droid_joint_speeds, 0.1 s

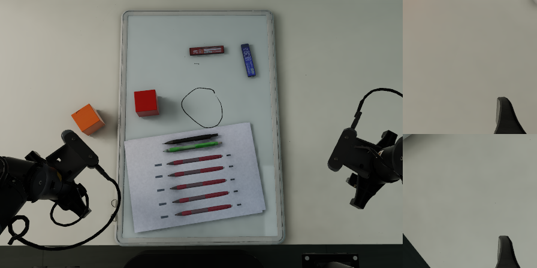R joints -11 84 -42 -1 51 -70, 217 -352 125, 0 -1 -100, 85 -53 1, 39. L joints -14 85 -39 -2 47 33, 214 242 116, 0 2 -100, -73 -68 -1, 40. Camera 164 -17 865, 19 -2 -98, -4 -100 1

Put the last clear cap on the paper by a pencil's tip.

[0.00, 0.00, 0.00, 0.00, 0.00, 0.00, 0.59, 0.16, -0.01, -0.01, -0.07, 0.01, 0.11, 0.60]
